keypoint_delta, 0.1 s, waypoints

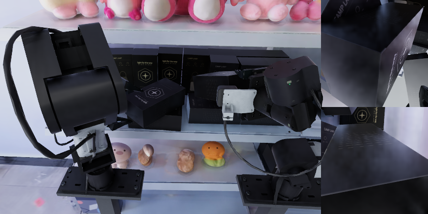R 201 279 466, -27 22 94, -6 -97 22, 73. L -83 371 509, 75 50 43, 34 -86 39, 98. Camera 499, 0 59 80, 100 0 0

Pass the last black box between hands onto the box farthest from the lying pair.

R498502500499478505501522495 L490493498500519502476517498
